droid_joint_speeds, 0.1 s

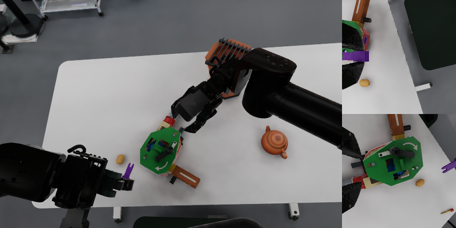R joints -71 -29 82 -84 -5 1 65, 461 40 129, -11 49 -86, 71 65 27, 44. L joints -93 76 -105 -139 -36 -38 -65, 279 196 145, 17 -10 -98, 28 96 -5, 20. Camera 155 -3 854, 42 9 -90, 3 -100 -9

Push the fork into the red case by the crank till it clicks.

[-0.02, -0.01, 0.06, -0.05, 0.30, -0.02, -0.18, 0.52, 0.22, -0.15, -0.13, -0.03, -0.61, 0.14, 0.15, 1.00]
